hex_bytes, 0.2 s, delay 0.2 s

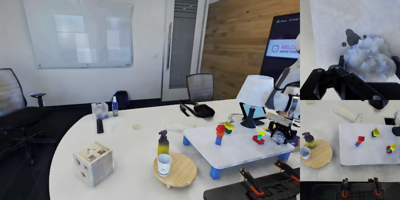R 833 554 844, 0 100 -4, -29 3 96, 77. Camera 662, 1 34 94, 100 -3 0

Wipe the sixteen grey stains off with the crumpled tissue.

8E386D7FE800800800941
